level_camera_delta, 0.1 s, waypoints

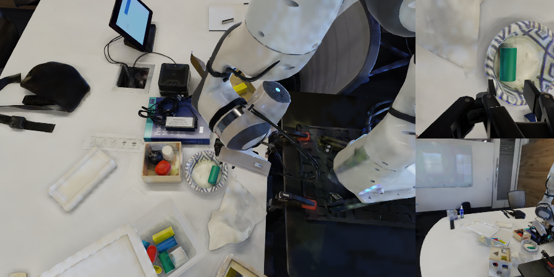R 65 793 318, -25 96 -11, -94 -21 27, 37. Camera 914, 0 89 46, 100 0 0

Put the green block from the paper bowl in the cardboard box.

R486505505501499503501
